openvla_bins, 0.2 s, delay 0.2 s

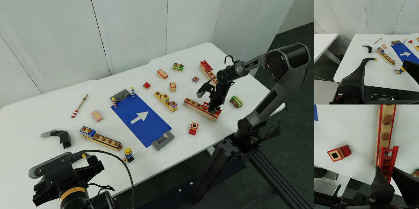R 281 24 937, 0 63 77, 58 -63 51, 31. L -247 172 525, -49 -23 84, 84 -39 38, 100. Camera 804, 0 -63 -78

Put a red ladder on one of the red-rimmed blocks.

127 127 129 130 128 127 0 128 128 128 128 128 128 255
